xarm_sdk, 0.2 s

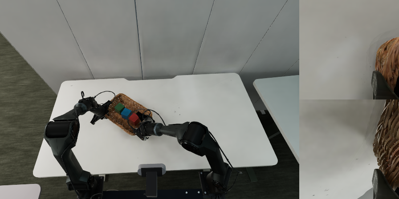R 342 7 86, 59 -5 -81, 59 71 39, 14. L 382 268 87, 17 -15 -97, 74 -63 23, 15. Camera -91 -4 980, 54 0 -84, -4 -100 -2
right.set_servo_cartesian([342.0, 7.1, 86.4, 154.1, 26.4, 128.1])
right.set_gripper_position(121)
left.set_servo_cartesian([381.7, 268.4, 87.2, 166.6, 0.2, 49.6])
left.set_gripper_position(125)

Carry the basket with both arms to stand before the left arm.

right.set_servo_cartesian([363.5, 32.6, 99.1, 152.8, 28.1, 135.7])
right.set_gripper_position(0)
left.set_servo_cartesian([366.2, 291.8, 96.9, 165.5, 0.1, 57.4])
left.set_gripper_position(0)
